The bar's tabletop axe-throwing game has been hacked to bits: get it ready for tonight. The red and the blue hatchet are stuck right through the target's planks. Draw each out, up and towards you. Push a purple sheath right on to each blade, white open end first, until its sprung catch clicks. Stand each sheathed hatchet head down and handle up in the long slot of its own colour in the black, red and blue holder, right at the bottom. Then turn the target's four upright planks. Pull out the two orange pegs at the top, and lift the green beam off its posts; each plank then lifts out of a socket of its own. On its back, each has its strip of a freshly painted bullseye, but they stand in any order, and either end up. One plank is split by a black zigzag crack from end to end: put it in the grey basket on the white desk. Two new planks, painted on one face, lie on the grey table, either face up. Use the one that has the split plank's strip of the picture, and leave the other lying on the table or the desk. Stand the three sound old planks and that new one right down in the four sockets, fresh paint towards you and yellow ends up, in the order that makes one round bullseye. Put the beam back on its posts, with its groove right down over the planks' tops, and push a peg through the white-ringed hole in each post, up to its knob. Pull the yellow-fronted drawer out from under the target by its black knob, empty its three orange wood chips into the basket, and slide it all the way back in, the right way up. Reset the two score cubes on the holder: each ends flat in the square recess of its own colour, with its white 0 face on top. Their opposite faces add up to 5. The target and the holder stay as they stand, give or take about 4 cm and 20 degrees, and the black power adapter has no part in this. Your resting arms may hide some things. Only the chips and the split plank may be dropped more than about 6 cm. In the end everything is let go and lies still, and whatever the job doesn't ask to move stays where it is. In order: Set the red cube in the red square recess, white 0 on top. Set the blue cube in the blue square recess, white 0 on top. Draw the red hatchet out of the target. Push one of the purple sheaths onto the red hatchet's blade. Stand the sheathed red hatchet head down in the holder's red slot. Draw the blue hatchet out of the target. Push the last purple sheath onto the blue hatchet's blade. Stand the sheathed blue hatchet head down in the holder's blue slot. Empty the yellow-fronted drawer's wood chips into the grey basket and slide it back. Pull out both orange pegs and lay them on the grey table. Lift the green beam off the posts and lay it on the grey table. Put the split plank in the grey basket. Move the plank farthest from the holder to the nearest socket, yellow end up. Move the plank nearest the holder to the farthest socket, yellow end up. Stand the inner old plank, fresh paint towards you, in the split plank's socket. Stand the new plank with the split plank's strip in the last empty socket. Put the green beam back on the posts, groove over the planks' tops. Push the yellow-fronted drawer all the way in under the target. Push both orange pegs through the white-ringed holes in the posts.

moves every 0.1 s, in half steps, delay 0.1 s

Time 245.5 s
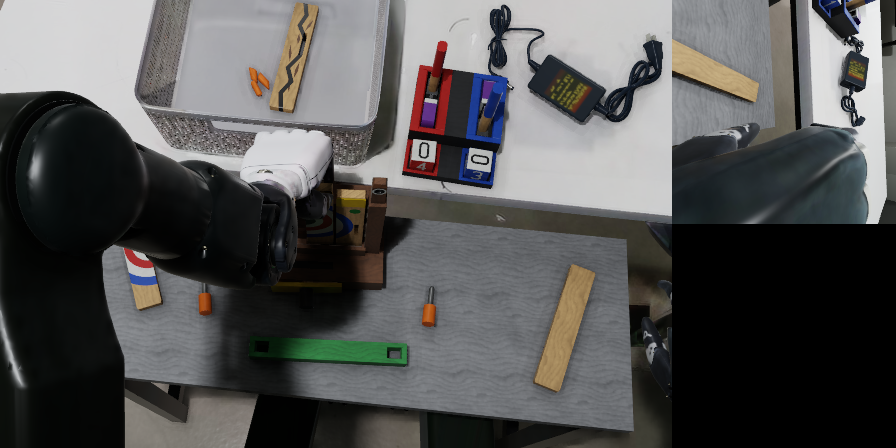C570 R599711303468555577511421561044e617704195 L506688332525597502506496600011e467594292

L500508502
L500510502
L500512502
L500516502
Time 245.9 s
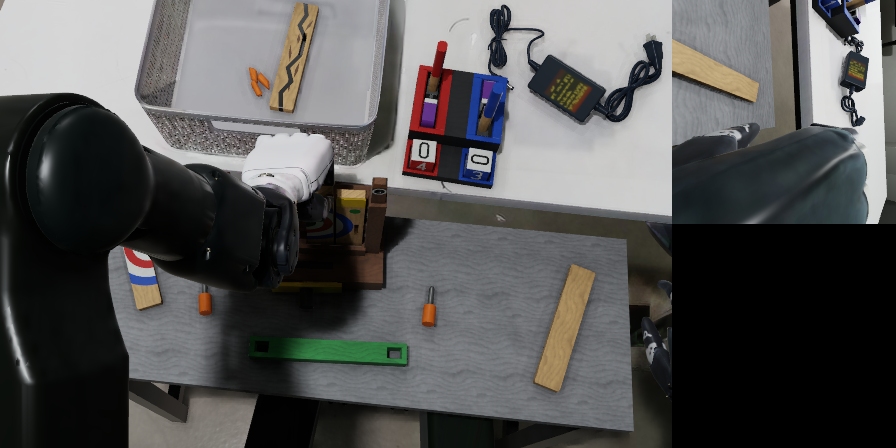C570 R599711303468555577511421561044e617704195 L506690332525597502506496600011e467596292

L500512502
L500508502
L500500500
hold
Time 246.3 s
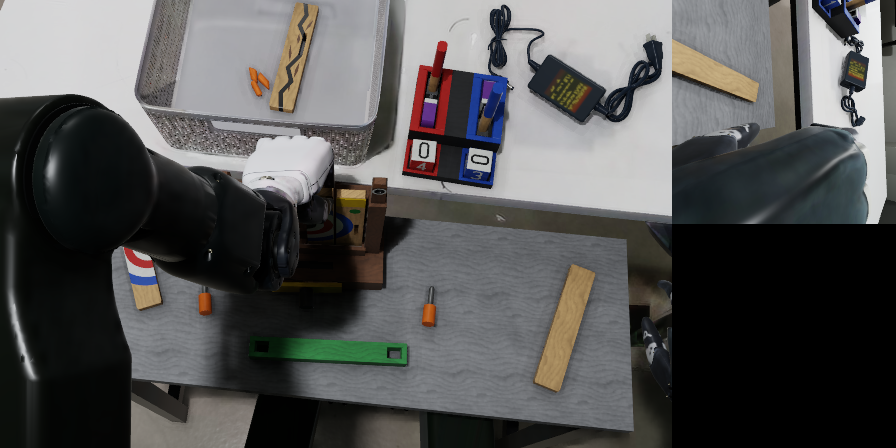C570 R599711303468555577511421561044e617704195 L506691332525597503506496600011e467597293

L500500498
hold
hold
hold
hold
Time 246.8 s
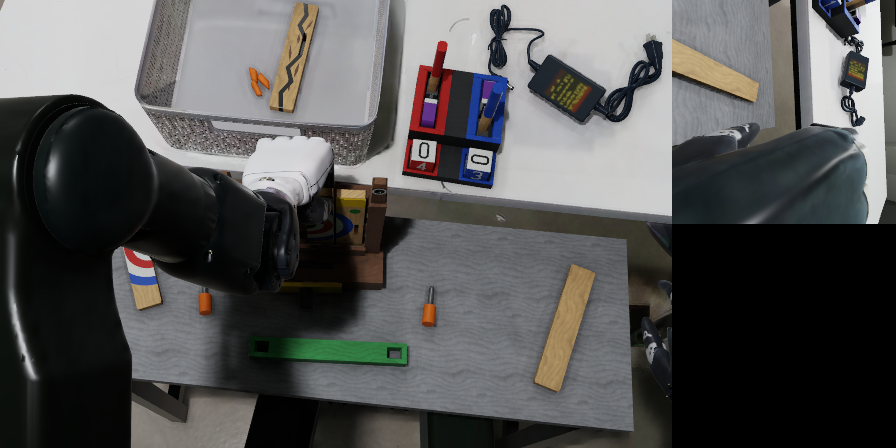C570 R599711303468555577511421561044e617704195 L506691332525597503506495600011e467597293

L500498500
L500496500
L500502500
L498510500
L498510500
L500500500
hold
L500500498
L500498498
hold
L500498498500500500528
L500498498500500500528
L500500496500502500514
L499502494498502500505
L498476496
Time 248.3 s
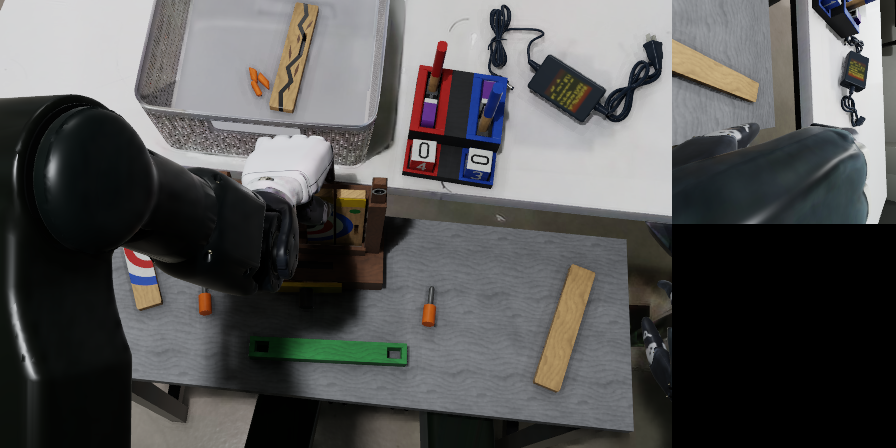C570 R599711303468555577511421561044e617704195 L506691332525597504506494600026e466596292

L498452498
L484432516509506495500
L469424530521514491500
L443452513520518484507
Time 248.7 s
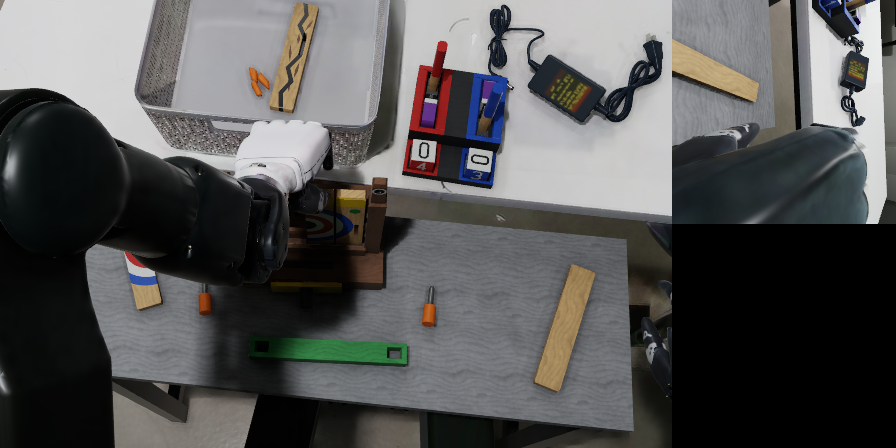C570 R599711303468555577511421561045e617704195 L504681334528596508512488599026e459591290

L427476493518522480507
L417500461508524481509e344534478
L412516438498522484507e339544467
L415522425495522491508
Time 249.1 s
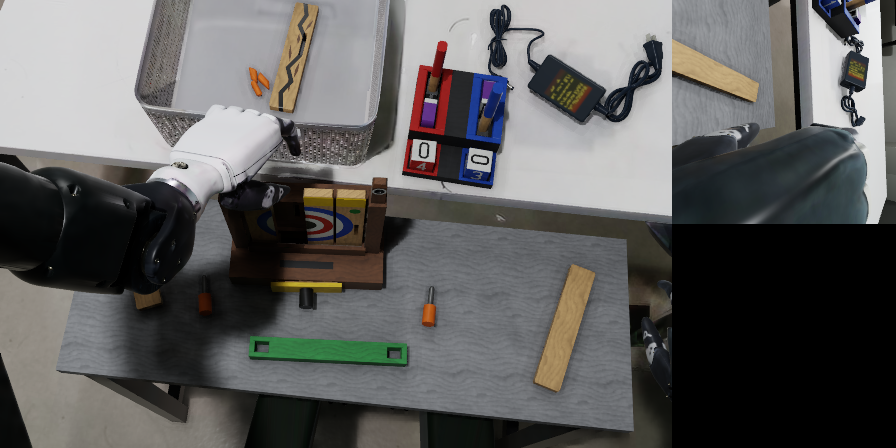C570 R599711303468555577511421561045e617704195 L492676328541590510531475592034e438592285

L422524419494524499506
L418536423498532516509e405520449
L409548432504536530508e413522448
L401560479512530537509
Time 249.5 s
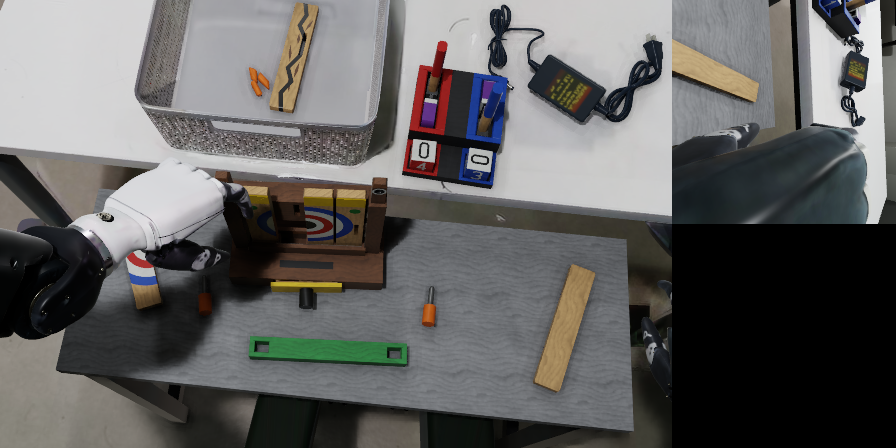C570 R599711303468555577511421561045e617704195 L477682313534594501556479580042e420597279

L405570515519530542507
L418576542523526540506e483548508
L430576553524522535505e481564510
L431582561524520529500
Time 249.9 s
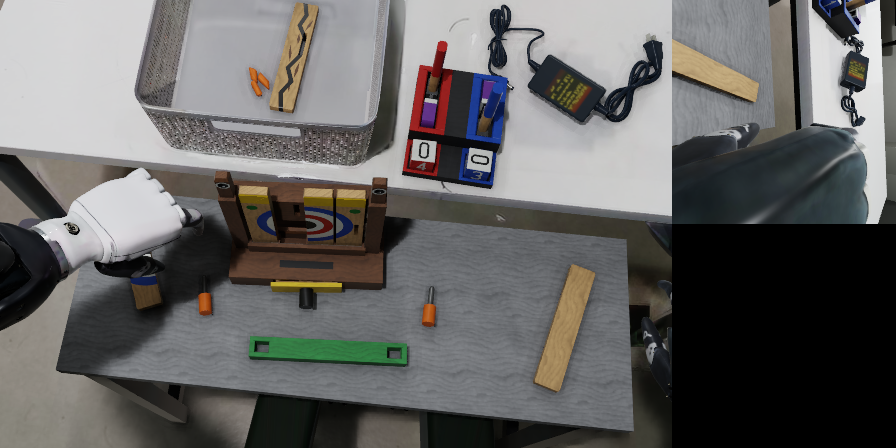C570 R599711303468555577511421561045e617704195 L462695319509599514577484562047e415604278

L429592563524522529500
L436606552521530528500e501598524
L436620540515534528500e498616516
L438620517507526521500
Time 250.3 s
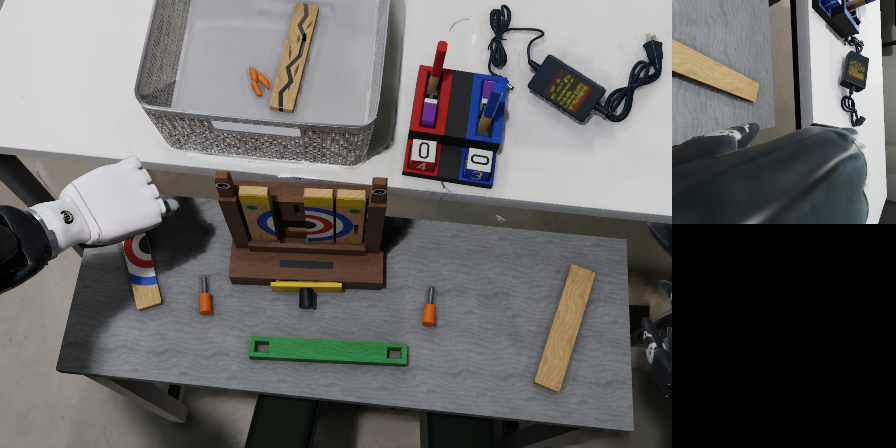C570 R599711303468555577511421561045e617704195 L448713332494595532591491542048e416620282

L448610502502524518500
L473584489497520510500
L484562488497514506500e495562493
L493534491496506502500e488536487
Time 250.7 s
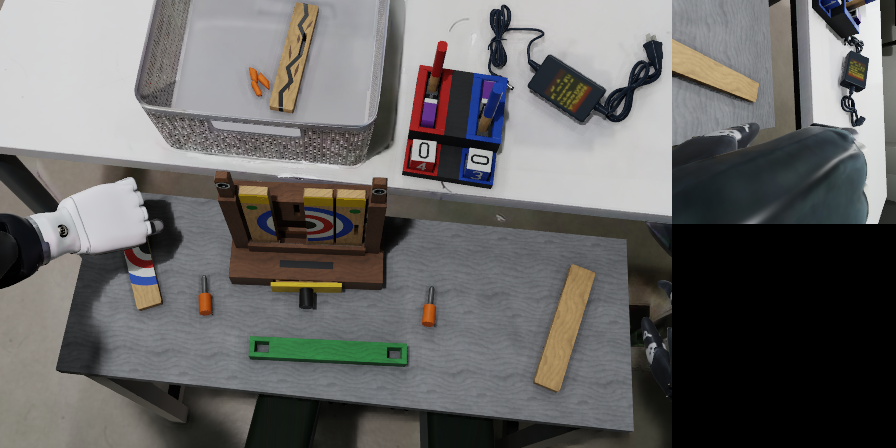C570 R599711303468555577511421561045e617704195 L442729332491593534596499527048e417634284

L495514495
L496504496
L496502498
L496502498
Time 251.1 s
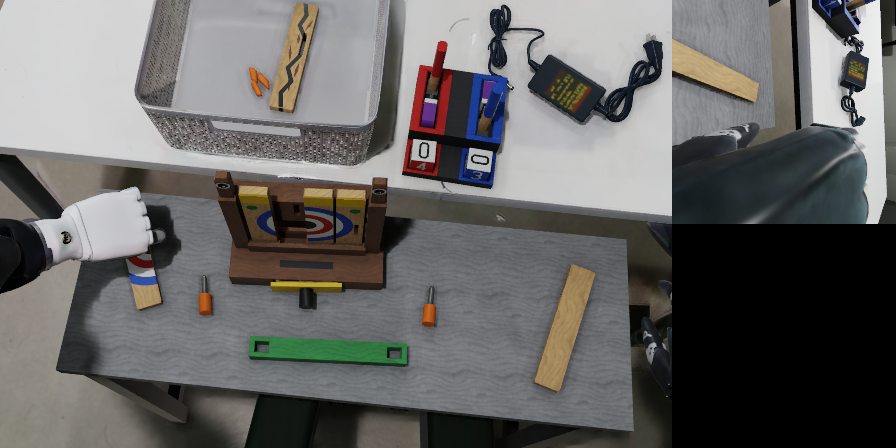C570 R599711303468555577511421561045e617704195 L441731332491594533596499528048e416638283

hold
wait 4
L500514500
L500524500
L502528498
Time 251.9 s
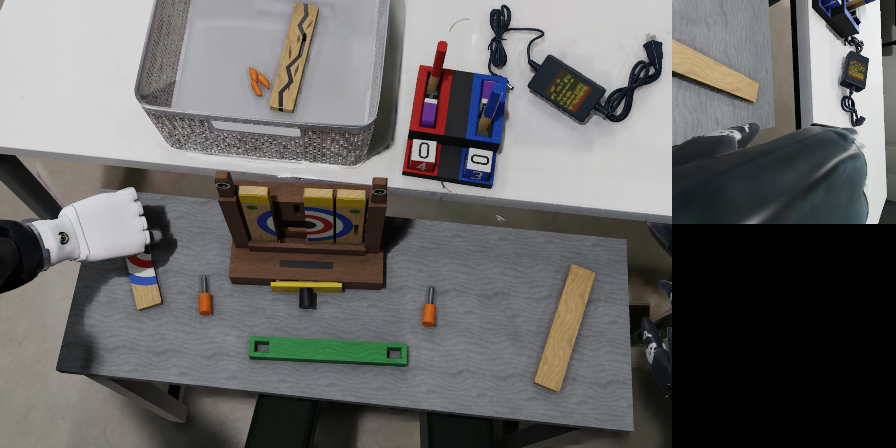C570 R599711303468555577511421561045e617704195 L439733332489594534596501529048e416639282

L510524497
L508514499
L506512499
L506512501
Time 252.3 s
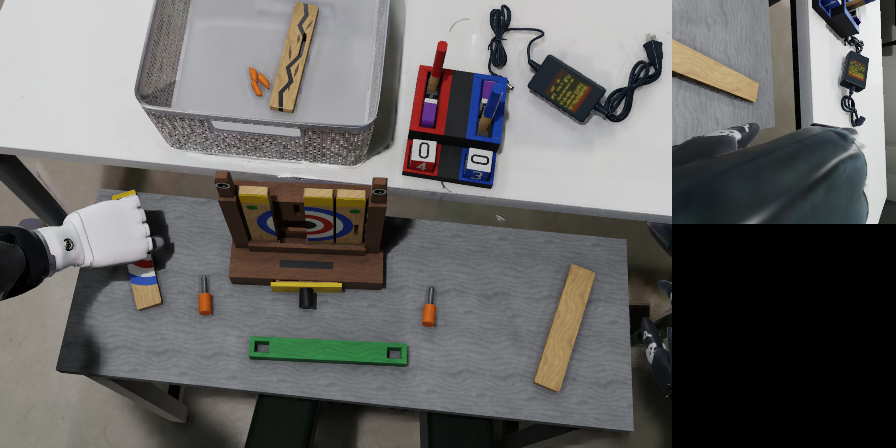C570 R599711303468555577511421561045e617704195 L439736332489594533596501528048e417643282

L506516499
L508512499
L504506500
L500500502502500500500
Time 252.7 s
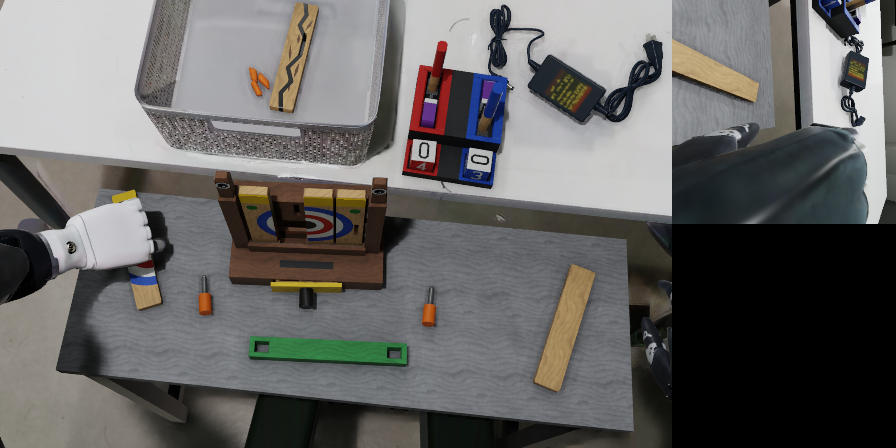C570 R599711303468555577511421561045e617704195 L439739332489594533596501528048e418645282

L500500502502500500460
L500500502502500500460
L502500502500500500475
L502498502500500500475
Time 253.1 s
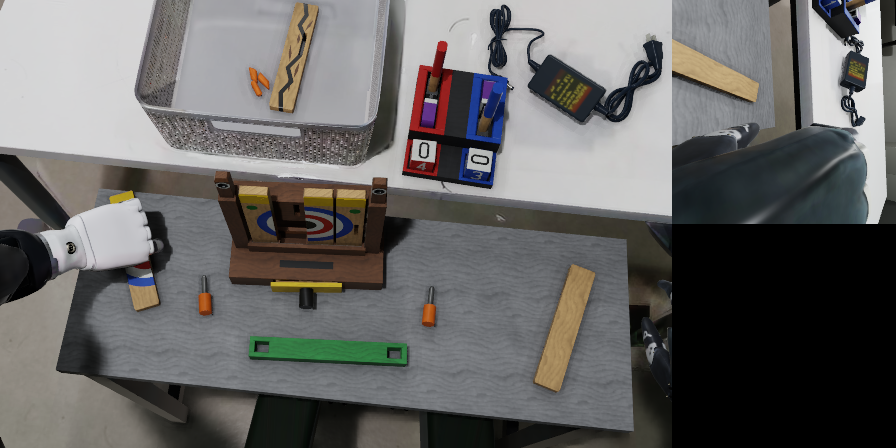C570 R599711303468555577511421561045e617704195 L439739332489594533596501528032e418645282

L504498502502500498475e493504495
L502498504e493504495
hold
hold
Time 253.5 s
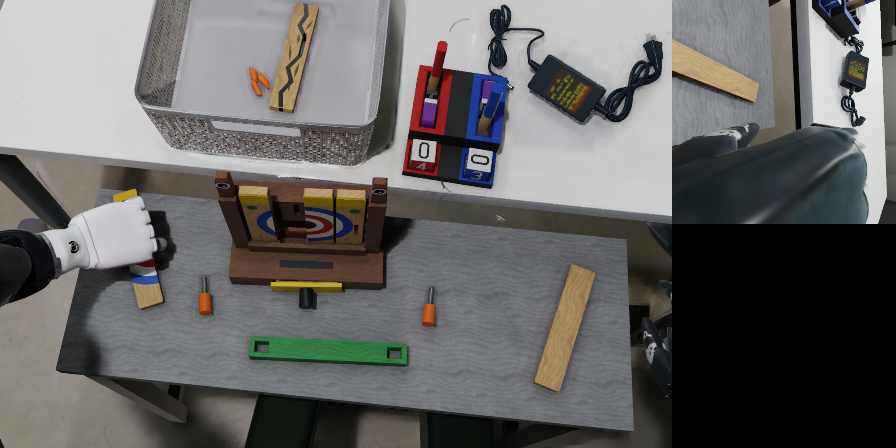C570 R599711303468555577511421561045e617704195 L441739332491594534596499529032e417645282

hold
hold
hold
hold
hold
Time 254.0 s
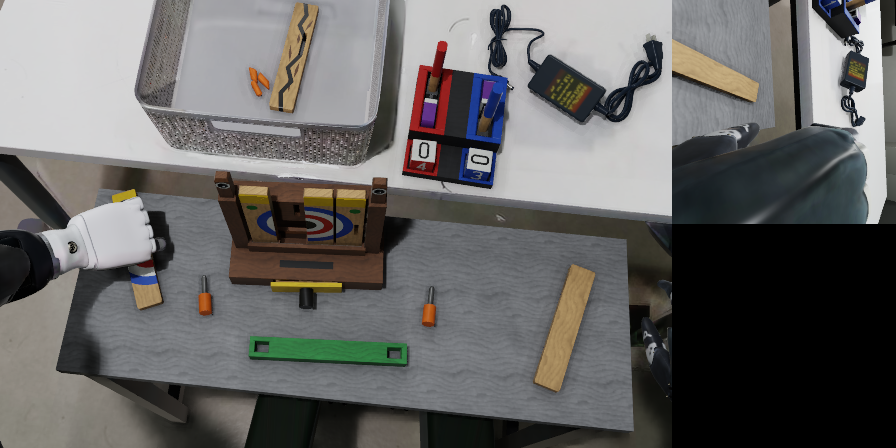C570 R599711303468555577511421561045e617704195 L440738332491594534596499529032e417645282

L502476500
L502454498498502502490
Re475518493 L512442501499498494490
Re467522492 L525438507500492486490
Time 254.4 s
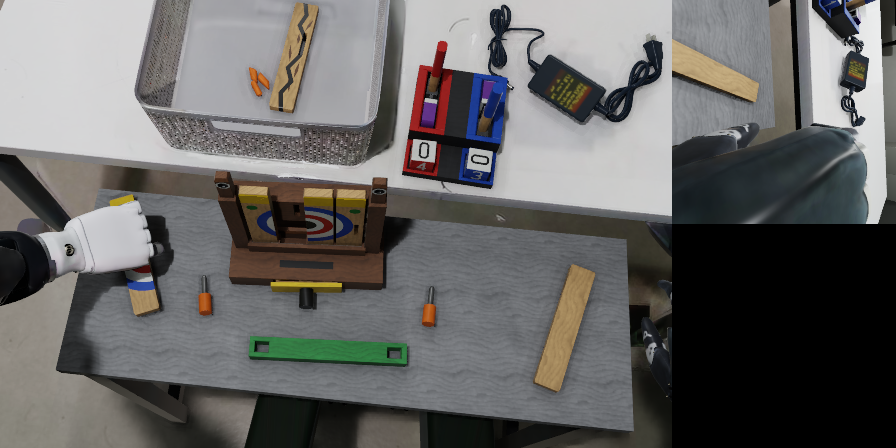C570 R600710304469555577510421560045e616704195 L440733330491594532596499528032e415641281

R496508498 L534458494494488481490
R496508498 L539472485491486477490
R504500502e465522494 L542478483489486473490
R504498502e457526495 L544478483489486473490
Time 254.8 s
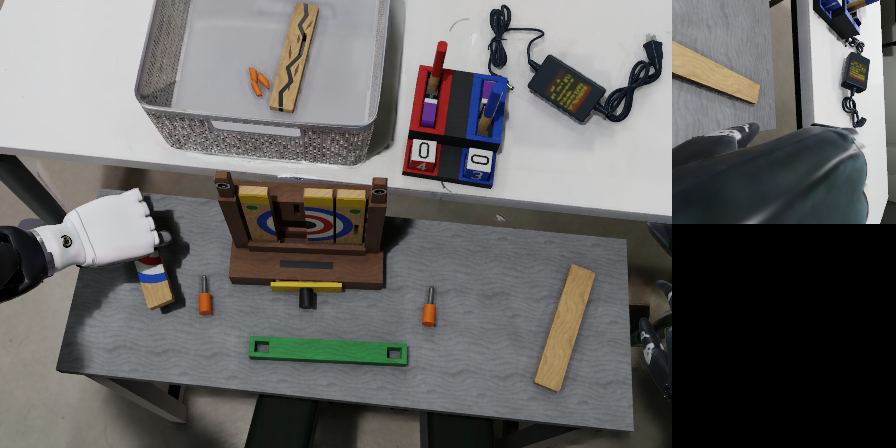C570 R600710304469555577510421560045e612707194 L448727328503597526592487538032e412636280

R496504498 L544476481487484471490
R496506498 L548474476484482468490
R504500500 L549472472480478464490
R506498499e468518498 L553468468477476460490
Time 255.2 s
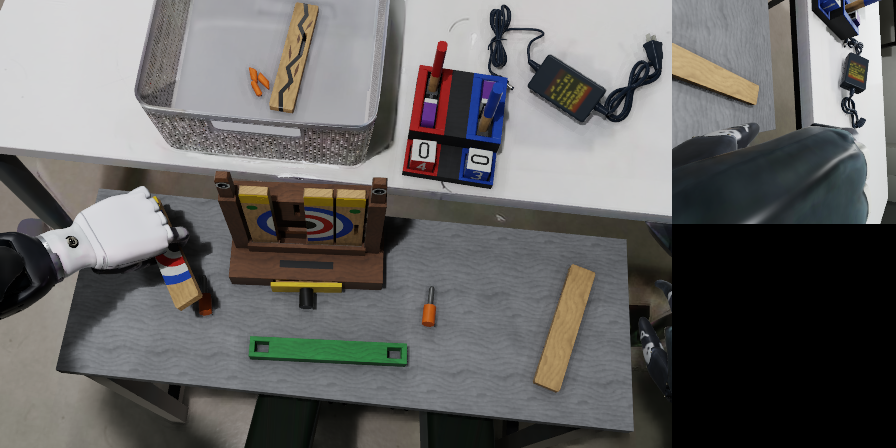C570 R599711304468555577512421561045e608709194 L457721324521596517581473552032e410635278

Re464520498 L550466466475476461490
R496504498 L548466466473476461490
R496504500 L544466467471478461490
R504498500 L540466465470478463490e477510475
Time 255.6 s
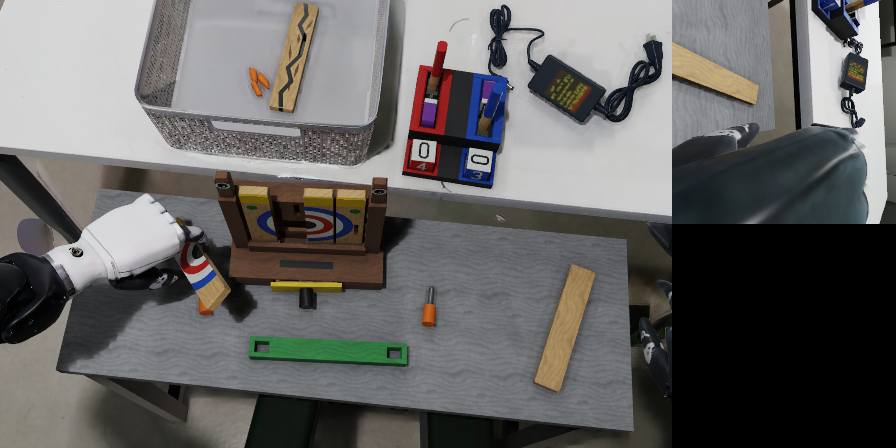C570 R599711304468555577512421561045e604711194 L467714319545589505561465571032e406636275

R504498500 L536468466470478463490e477512473
Re480510500 L534466464467478462490
Re480510500 L532470462465480462490
L532468464466482464490
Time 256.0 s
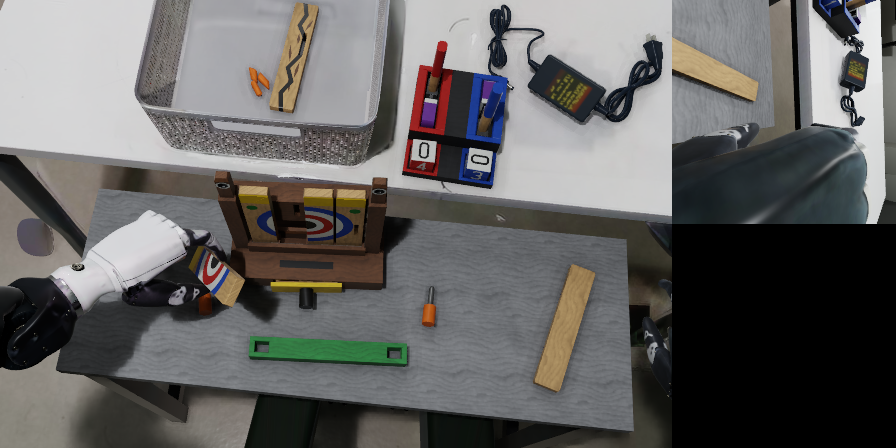C570 R599710304468555577511421561045e603712194 L473707313567574495540469587032e403638270

L530470464463484462490
L530468464463484460490e478528466
L530472466463484460490e475536461
L527474469461482458490
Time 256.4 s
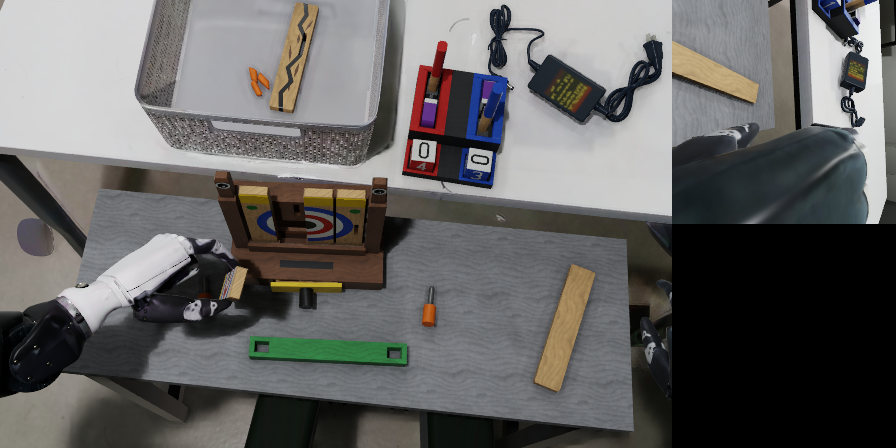C570 R599711304468555577512421561045e602712194 L479700307586550488522485596032e400641266

L529480472461484460490
L533480474463486460490
L536482482463484458490e494560464
Re490506501 L537484486463482456490
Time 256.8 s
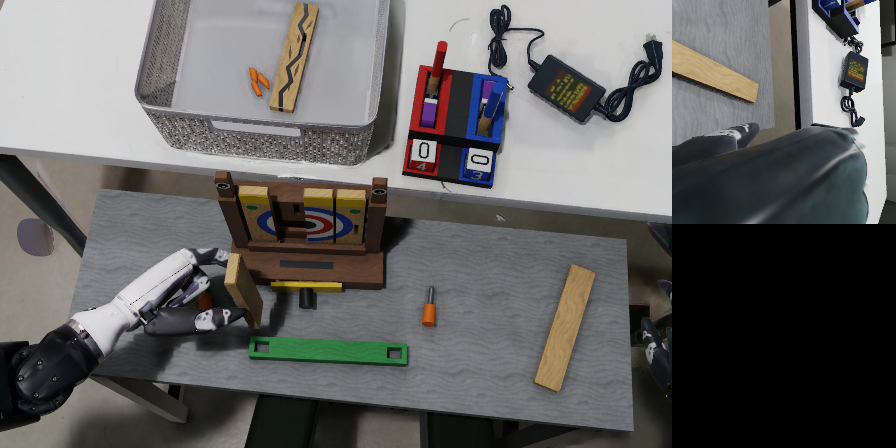C570 R599711304468555577511421561045e602712194 L484695304597521490508506599032e398649261

Re490506501 L536488496460478454490
L541490503460476450490
R480504504499494506500 L543490509460474448490e525590469
R465506508497488512500 L544492513458472449490
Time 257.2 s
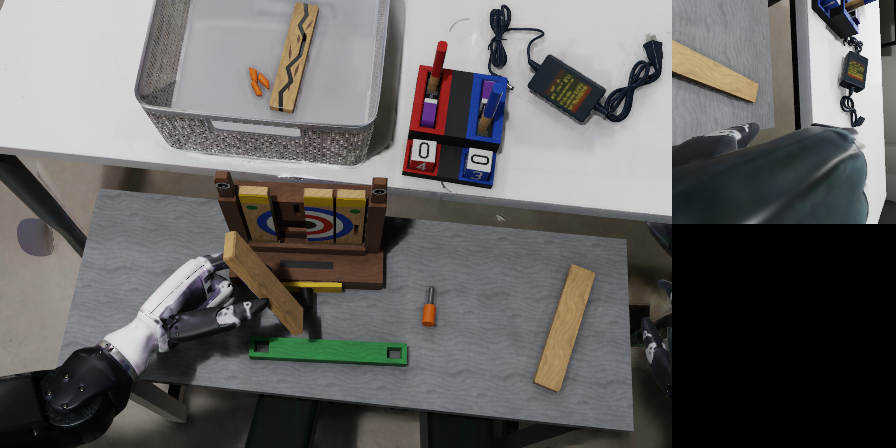C570 R598711303467555577512422561045e600713194 L490692307599488508497533594032e401662256

R433496514499478524500 L540496515458472453490
R413484516502472534500 L539498520458474455490
R395464514505464540496 L534498518463478458490e545578469
R389454511507460543500 L532498514465480462490e546574466
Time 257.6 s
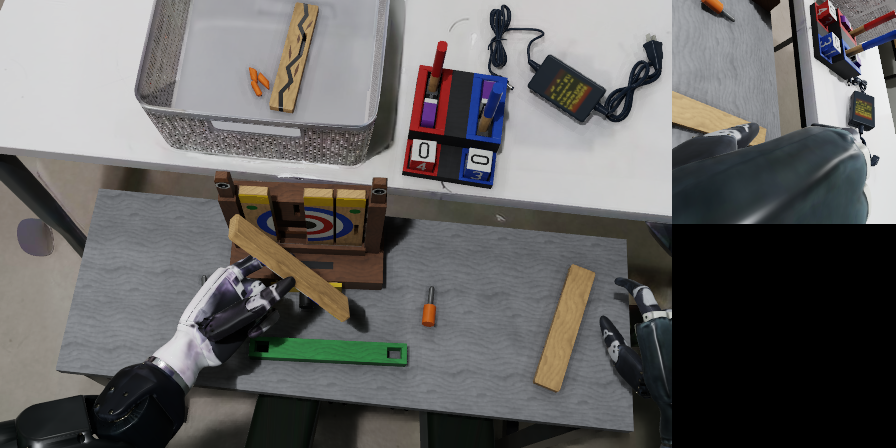C570 R582710305441546567517426566045e599714197 L496692312588464532495559581032e408676252

R389448511509458545494 L527502509464482464490
R389450511507458545495 L527502505466486466490
R391454513505458546494 L527498503468488468490e543554469
R389454513506460548495 L524494501468488470490e548556462
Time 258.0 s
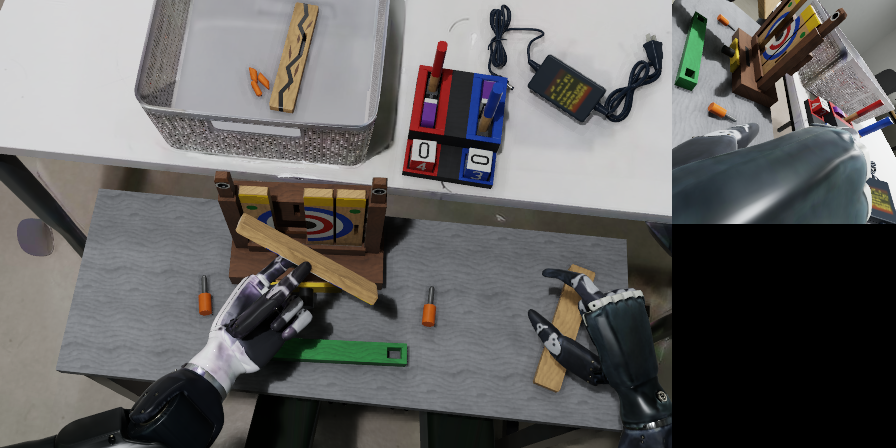C570 R559702305413519545521431569040e596716205 L500692314574456551501577564032e415687248

R389452511506460548500e478506567 L524496495468492468490
R386446507506458548500e476504569 L523494493468494468490
R406442507507466539500 L519490494472496469490e542540465
R419442510508474533500 L517484490474496469490e547544456
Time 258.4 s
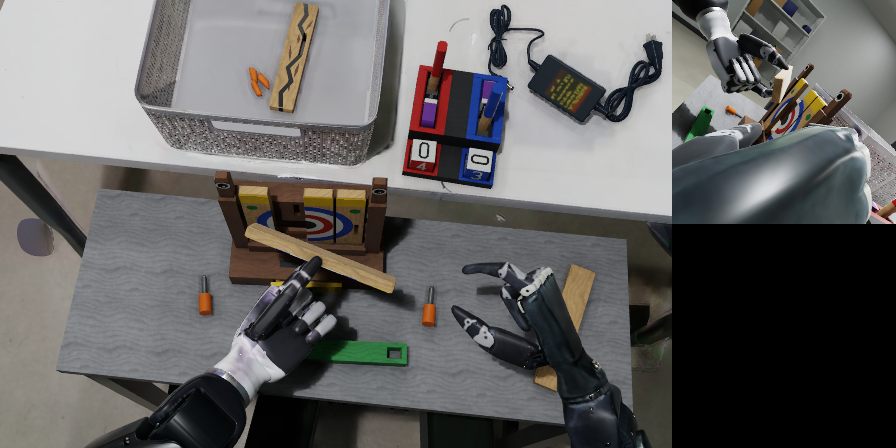C570 R538695305403489519522438575038e591717215 L503692314562455564516587546032e422694242

R436456505507484523500 L509486487476496469490
R454470505504492514500 L506484485480498470490
R478480505503496508500e500496518 L501486490487498479490e530524464
R492488503e516494514 L499490494492498487490e534526462
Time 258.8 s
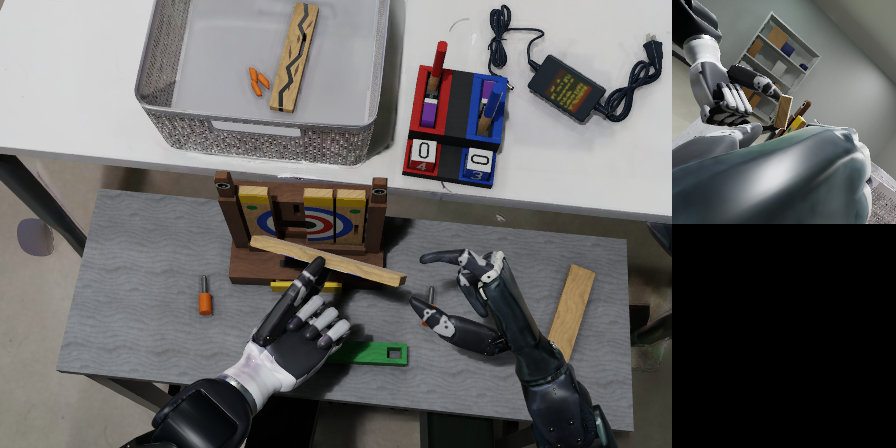C570 R527689305403477510522439576038e586718221 L504690312552454572531589534032e428700236

R505492505 L501498494495500493490
R511492507 L504498496
R506492503 L505498495
R504492504 L505498495
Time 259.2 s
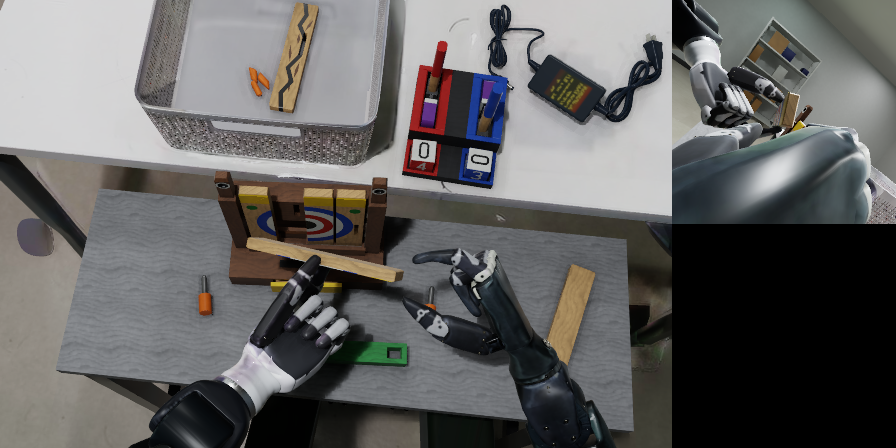C570 R527689305403477509522439576038e587717222 L503689312550454574533589533032e431702233

R504496504 L505498495
R502496502 L504500498
hold
hold
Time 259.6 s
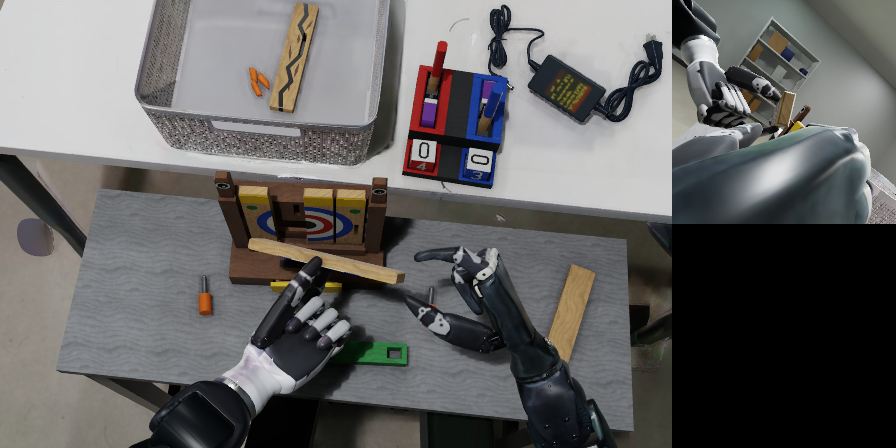C570 R528688305403477510522438576038e586717222 L504689311550454573533589532032e431702233

hold
R490498501
R480496502
R476494501
R476494499502500500500
R480494498
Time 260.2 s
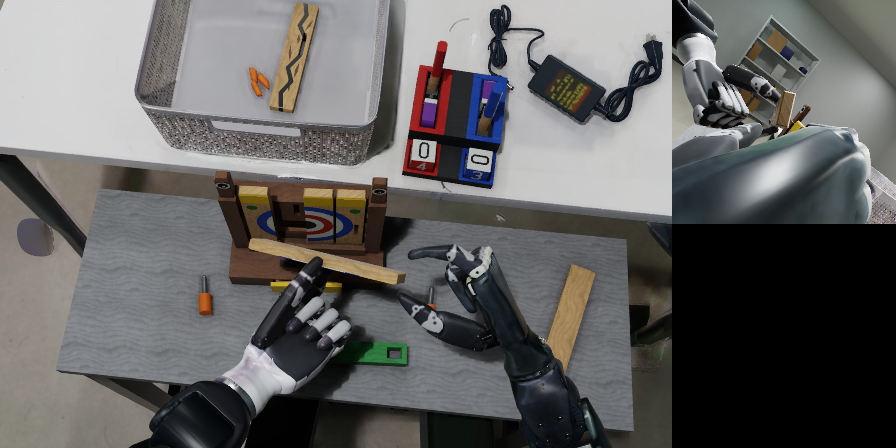C570 R525688306403477511523438575038e585717223 L504689311551454573533589532032e431702233

R482496500e503498508
R480496500500502502500e505496509
R482496500
R494498501
